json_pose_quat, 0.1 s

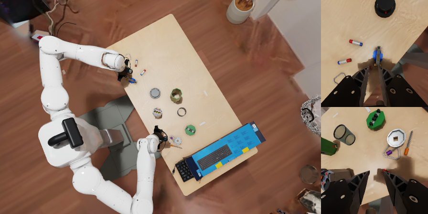R 397 -157 55, 41 9 -91, -34 -91 -24, 36. L 361 305 74, 14 -10 -98, -73 -69 -3, 20. Camera 388 -162 1407, 6 12 -99, 90 -43 0
{"right": {"position": [0.397, -0.157, 0.055], "rotation": [0.087, -0.957, 0.197, -0.197], "gripper": 0.036}, "left": {"position": [0.361, 0.305, 0.074], "rotation": [0.019, 0.914, -0.396, 0.087], "gripper": 0.020}}

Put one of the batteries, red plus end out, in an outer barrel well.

{"right": {"position": [0.397, -0.156, 0.056], "rotation": [0.111, -0.960, 0.126, -0.223], "gripper": 0.035}, "left": {"position": [0.359, 0.289, 0.060], "rotation": [0.033, 0.898, -0.430, 0.082], "gripper": 0.021}}
